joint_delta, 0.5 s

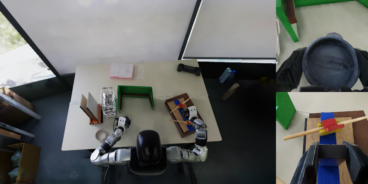R joints -2 -59 -34 -17 50 64 31, 301 -287 153, 81 26 -53, 28 -96 -4, 32. L joints -1 62 -22 -34 -62 22 23, 286 145 62, 83 -28 -48, -31 -95 1, 64. Camera -99 42 1175, 49 0 -87, -3 -100 -2

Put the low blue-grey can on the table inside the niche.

R427417566789400329645468 L268322384636515628592460
